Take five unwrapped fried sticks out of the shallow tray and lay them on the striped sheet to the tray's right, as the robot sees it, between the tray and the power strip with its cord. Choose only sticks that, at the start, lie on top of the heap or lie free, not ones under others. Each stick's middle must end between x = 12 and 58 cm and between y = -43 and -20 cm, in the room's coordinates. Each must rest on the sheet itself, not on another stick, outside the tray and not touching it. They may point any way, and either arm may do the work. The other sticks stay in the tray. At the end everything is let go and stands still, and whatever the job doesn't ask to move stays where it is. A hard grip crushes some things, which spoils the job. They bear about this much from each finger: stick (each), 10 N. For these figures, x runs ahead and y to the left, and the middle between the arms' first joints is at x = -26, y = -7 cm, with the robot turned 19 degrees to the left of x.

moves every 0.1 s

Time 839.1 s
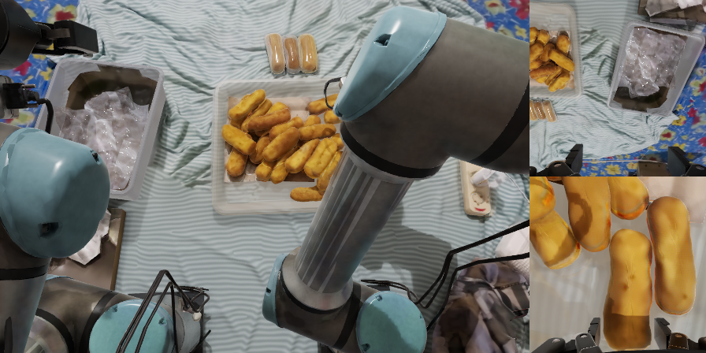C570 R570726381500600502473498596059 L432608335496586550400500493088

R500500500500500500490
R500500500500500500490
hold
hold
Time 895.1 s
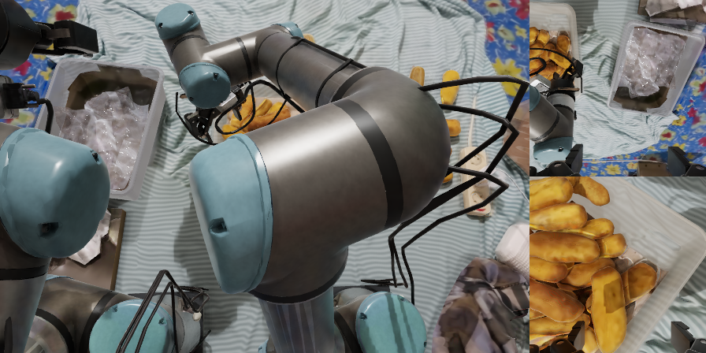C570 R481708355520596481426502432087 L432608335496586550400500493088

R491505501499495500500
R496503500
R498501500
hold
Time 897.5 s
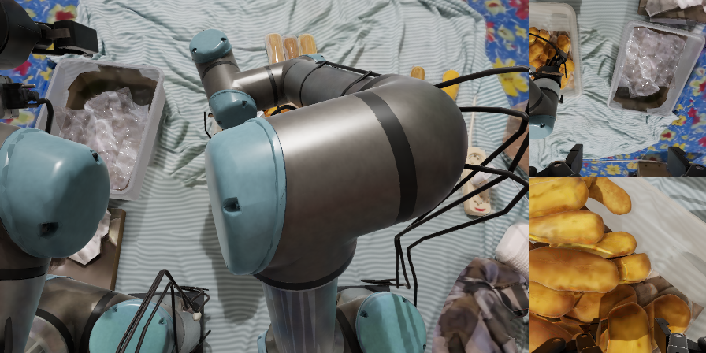C570 R495718350520596480430500428058 L432608335496586550400500493088

R501505499
R501503499
hold
hold
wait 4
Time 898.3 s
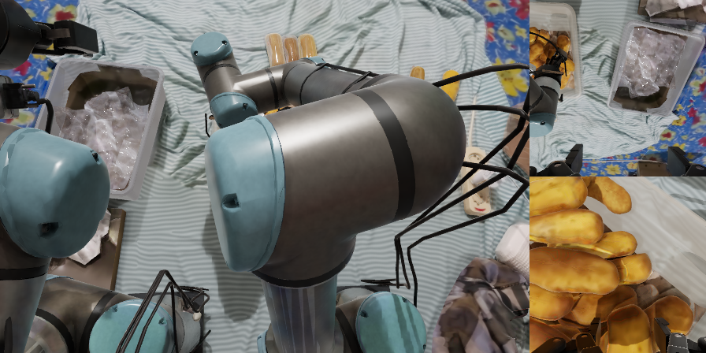C570 R495719350520596480430500429058 L432608335496586550400500493088

R500499500500500500494
R500499500500500500494
R500499500500500500494
hold
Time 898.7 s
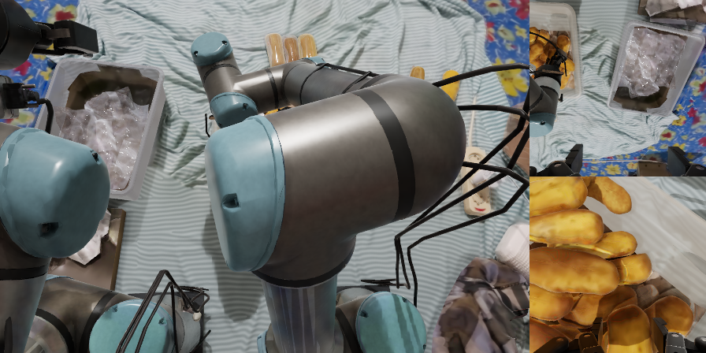C570 R495719350520596480430500429053 L432608335496586550400500493088

hold
hold
R500499501500500500493
R500499501500500500493
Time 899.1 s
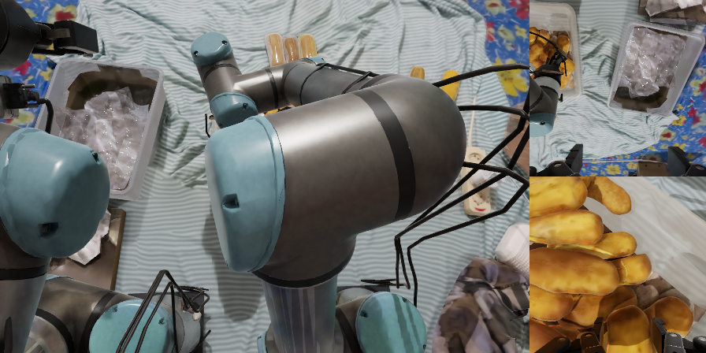C570 R495719350520596480430500429052 L432608335496586550400500493088

R500500501500500500493
hold
hold
hold
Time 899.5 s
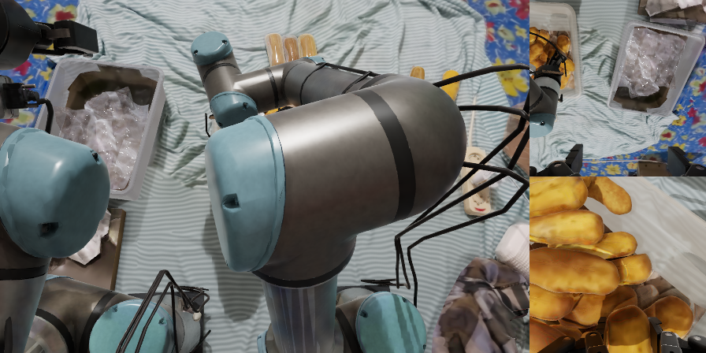C570 R495719350520596480430500429046 L432608335496586550400500493088

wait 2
R500500500500500500506
R500500500500500500506
R500500500500500500506
R500500500500500500506
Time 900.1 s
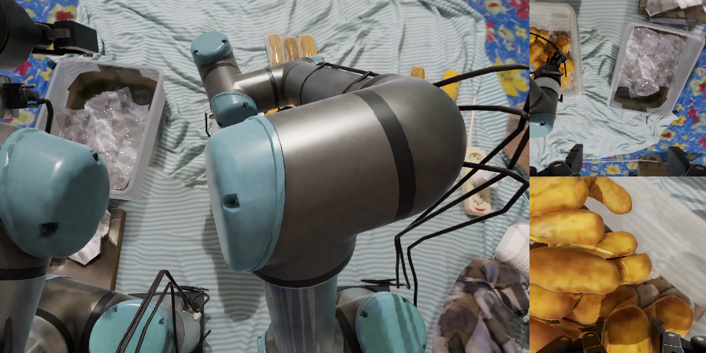C570 R495719350520596480430500429050 L432608335496586550400500493088

hold
R500501500
R500500500500500500506
R500500500500500500506
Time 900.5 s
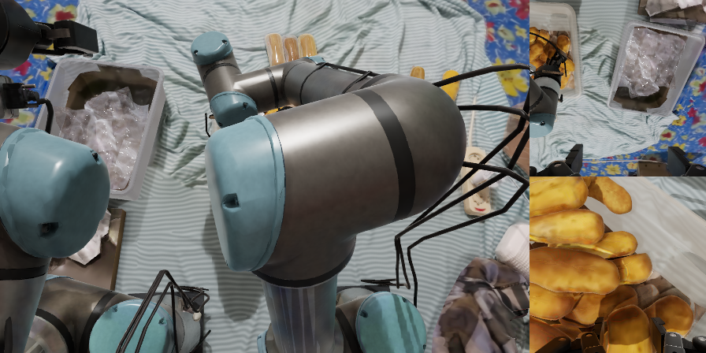C570 R495719350520596480430500429052 L432608335496586550400500493088

R500500499500500500506
R500500499500500500506
hold
hold
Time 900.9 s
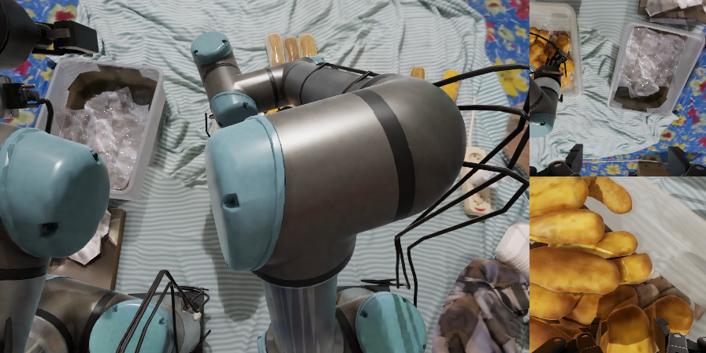C570 R495719350520596480430500429057 L432608335496586550400500493088

R500500499500500500493
R500500500500500500493
R500500500500500500493
hold
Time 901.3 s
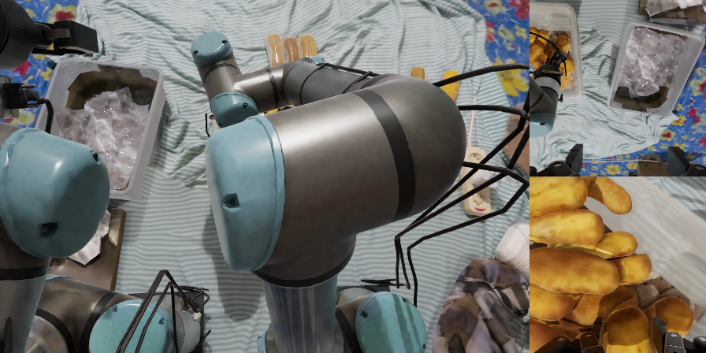C570 R495719350520596480430500429051 L432608335496586550400500493088

hold
hold
R500500500500500500495
R500499500500500500495
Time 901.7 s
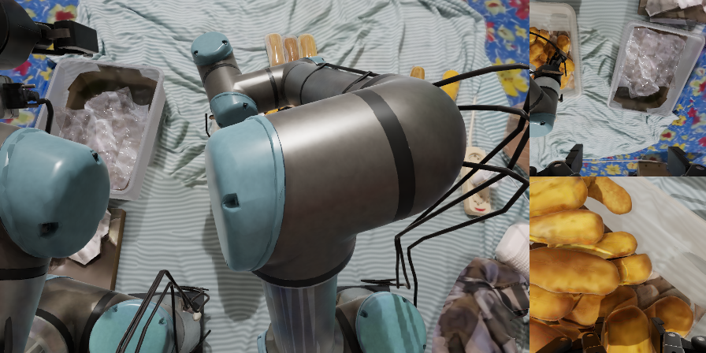C570 R495719350520596480430500429050 L432608335496586550400500493088

R500500500500500500495
hold
hold
hold
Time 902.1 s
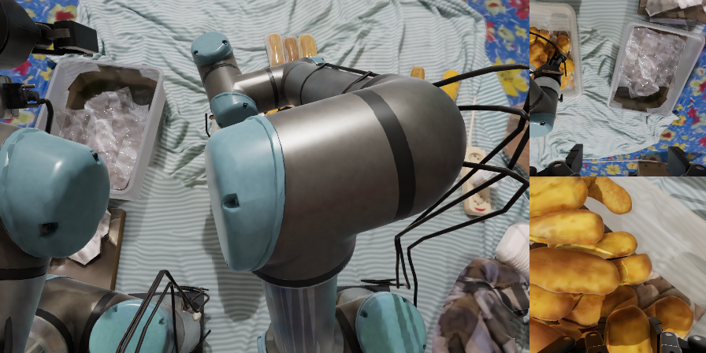C570 R495719350520596480430500429045 L432608335496586550400500493088

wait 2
R499497501
R498493502
R496482504
R494472507
R492463508
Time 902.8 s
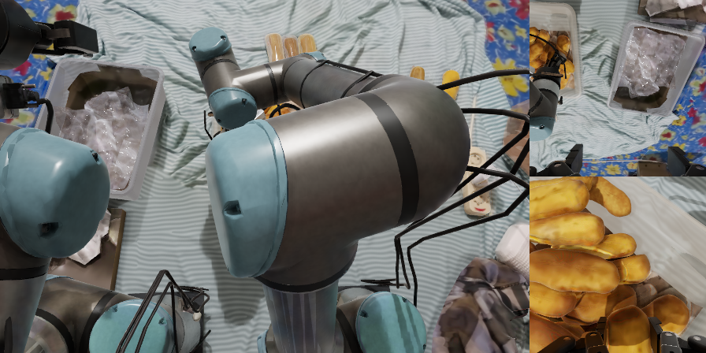C570 R495716351520596480430500428045 L432608335496586550400500493088

R491458509
R492463508
R493469506
R495479504
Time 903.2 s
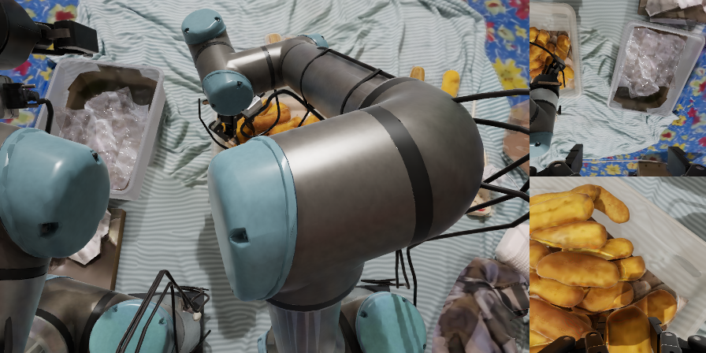C570 R493707352520596480430500428045 L432608335496586550400500493088

R497487503
R498493502
R499496501
R499498501
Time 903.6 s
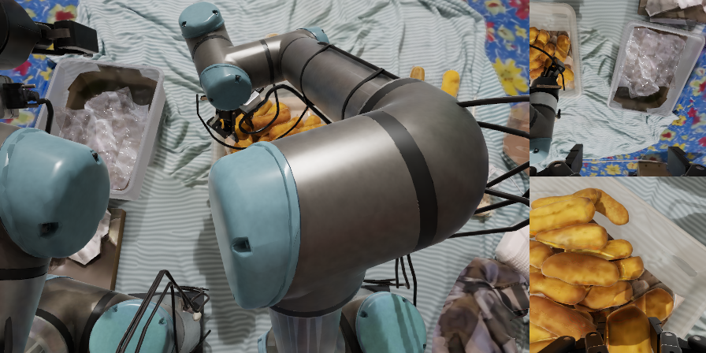C570 R492704353520596480430500428045 L432608335496586550400500493088

hold
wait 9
R504498498500502500500
R507495497501505500500
R526494491503516499500
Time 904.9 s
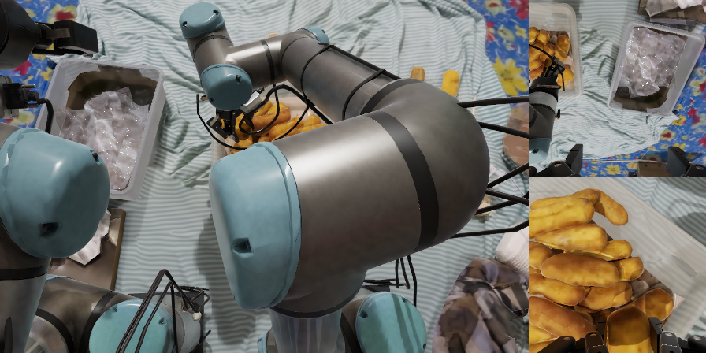C570 R493704352520596480429500430045 L432608335496586550400500493088

R543493486504528498500
R566494478506542497500
R583496473507553496500
R594497468509561496500
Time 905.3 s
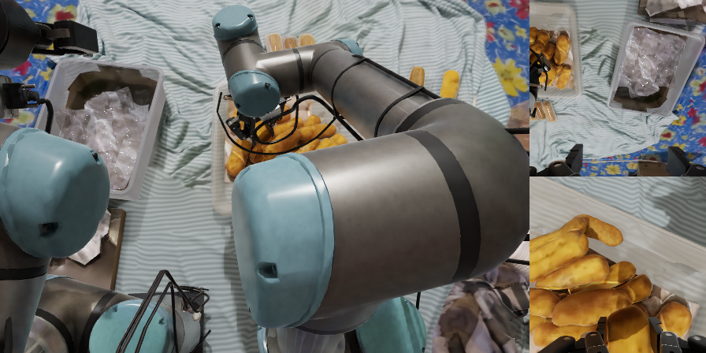C570 R507703348516596478411504454045 L432608335496586550400500493088

R601498466509566496500
R604498464510568495500
R606499463510569495500
R607499463510569495500
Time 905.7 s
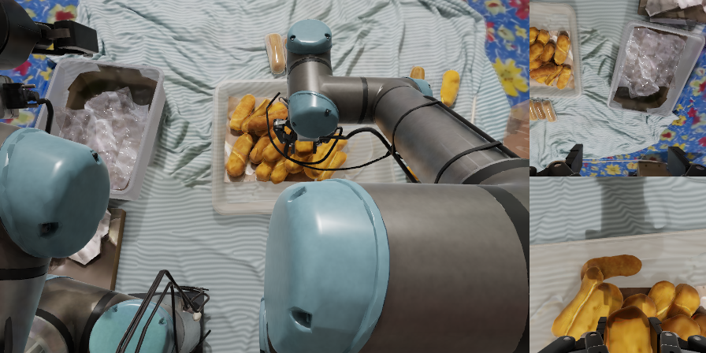C570 R532703341507598480401509509045 L432608335496586550400500493088

R607499463510570495500
R607499463510570495500
R607499463509570495500
R607500463509570495500
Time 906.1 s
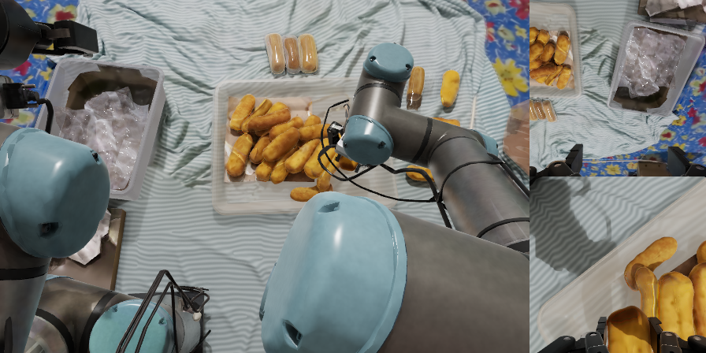C570 R558703332501599485423510562045 L432608335496586550400500493088

R608501463509570496500
R607510463510569495500
R607519463510569495500
R595534467509561496500
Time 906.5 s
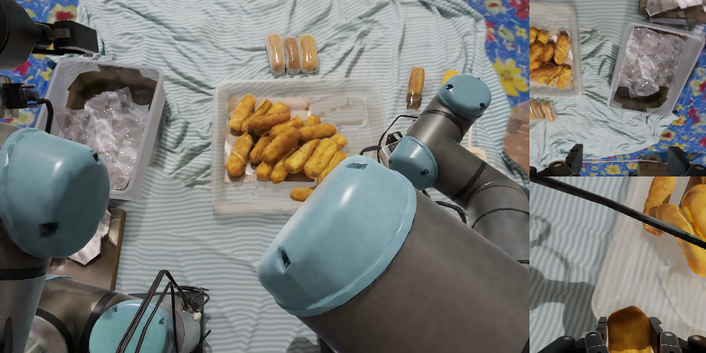C570 R584705325498600493470506595045 L432608335496586550400500493088

R584547471507554496500
R560553478505539497500
R540555485503526498500
R523545491502515499500
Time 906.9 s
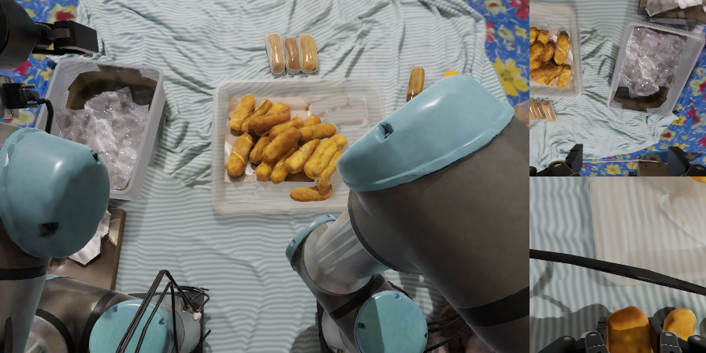C570 R600717319499600499506501600045 L432608335496586550400500493088

R512533495501508499500
R506521498501504500500
R503512499
R502506500500501500508
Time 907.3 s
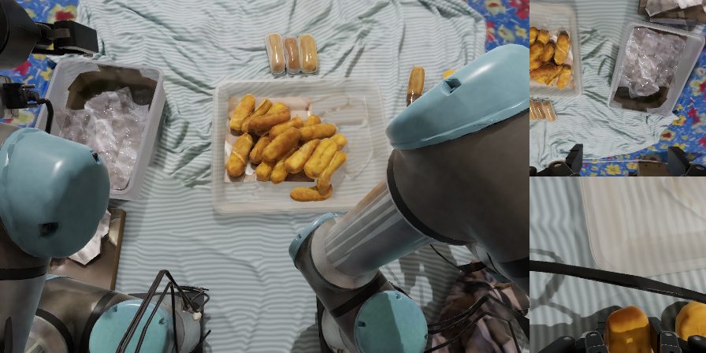C570 R602723318500600499511501599045 L432608335496586550400500493088

R501502500500500500508
R501501500500500500508
R501500500500500500508
hold
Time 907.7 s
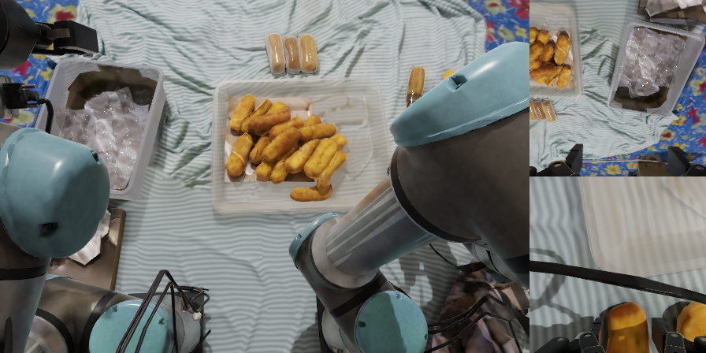C570 R602724318499600499511501599054 L432608335496586550400500493088

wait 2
R501495500
R500491500
R500473500
R500457500
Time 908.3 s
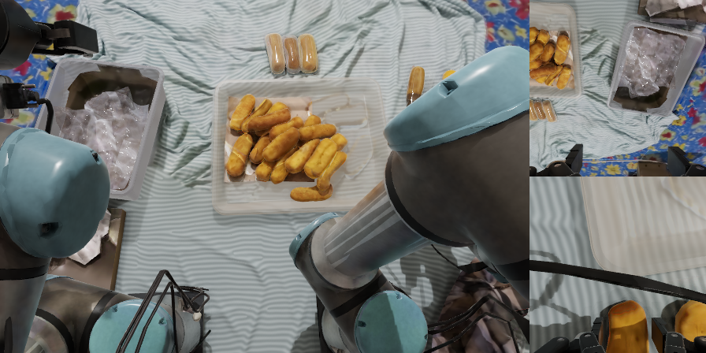C570 R602721318499600499511501599054 L432608335496586550400500493088

R500440500500500500534
R500428500500500500534
R499423500500500500534
R499422500500500500534
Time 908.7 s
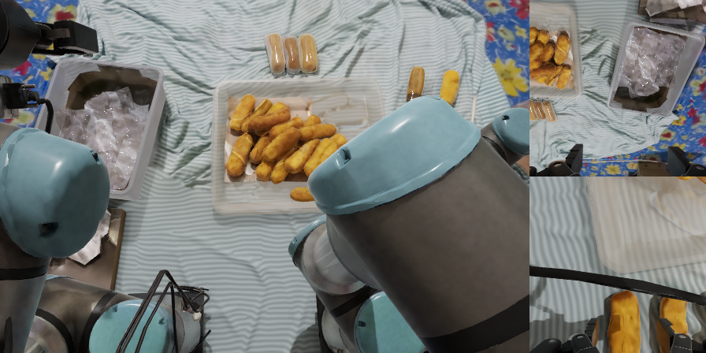C570 R603706318499600499511501599071 L432608335496586550400500493088

R499436500500500500524
R498450500500500500510
R498468500
R499481500
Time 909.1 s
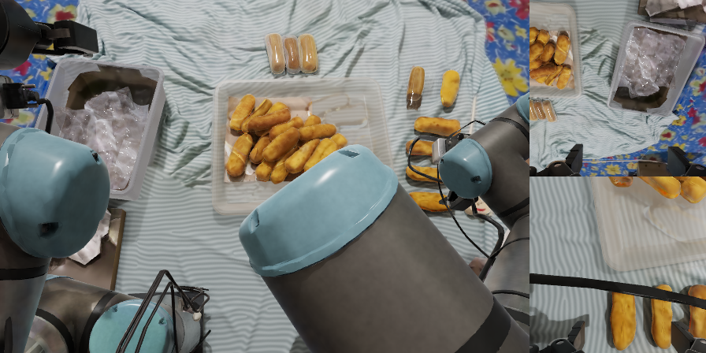C570 R603693318499600499511501599087 L432608335496586550400500493088

R499490500
R499495500
R499498500
hold
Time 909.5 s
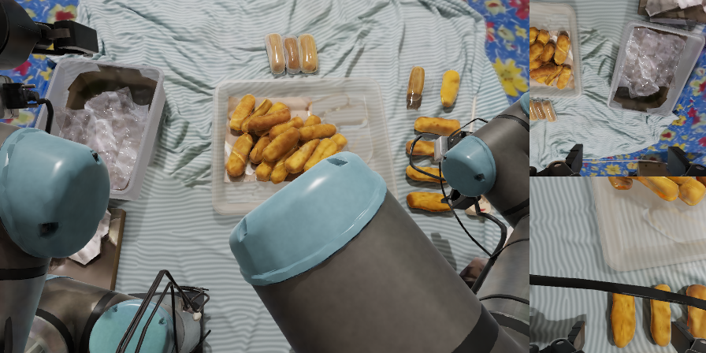C570 R602691318499600499511501599087 L432608335496586550400500493088

hold
hold
hold
hold
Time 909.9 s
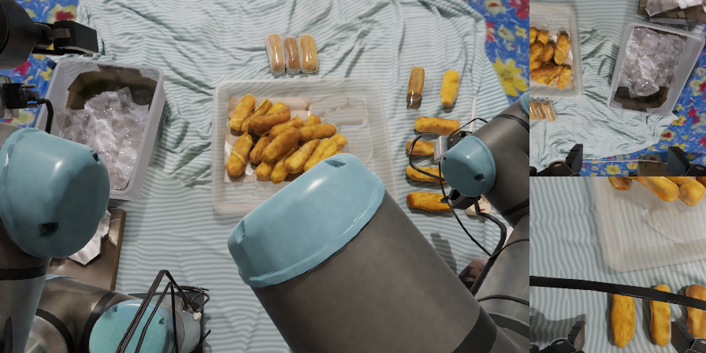C570 R602691318499600499511501599087 L432608335496586550400500493088

hold
hold
hold
hold
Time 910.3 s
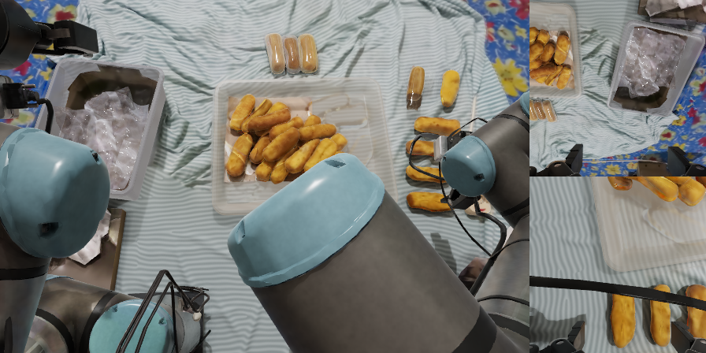C570 R602691318499600499511501599087 L432608335496586550400500493088

hold
hold
hold
hold
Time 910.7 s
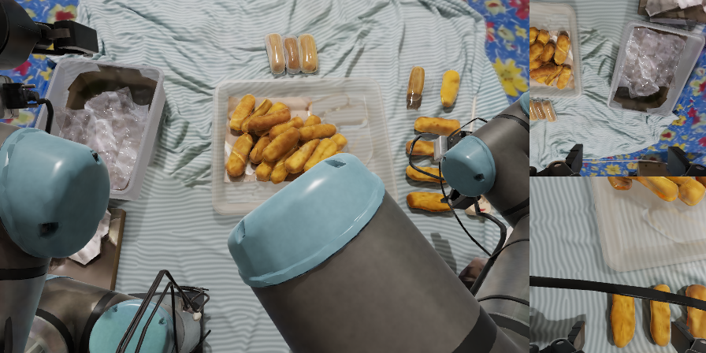C570 R602691318499600499511501599087 L432608335496586550400500493088

done
